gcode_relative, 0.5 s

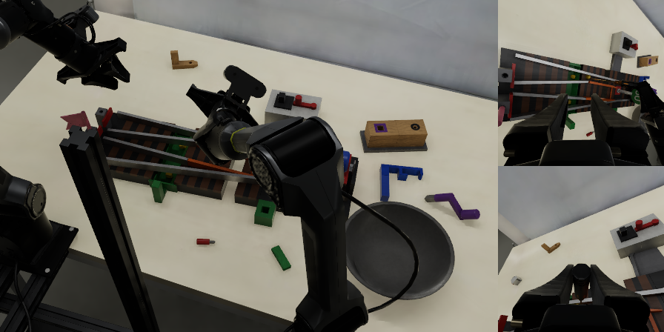R 352 34 173, 83 30 -47, 5 -88 -46, 19. L 292 247 207, 40 -43 -81, 28 -78 56, 28. Camera -360 -317 960, 57 25 -78, 40 -92 0

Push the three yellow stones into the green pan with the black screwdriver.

T1 G91 G1 X-2.2 Y10.4 Z0.1 A0.0 B0.0 C0.0 S0.0
T2 G91 G1 X0.0 Y0.0 Z0.0 A0.0 B0.0 C0.0 S28.3
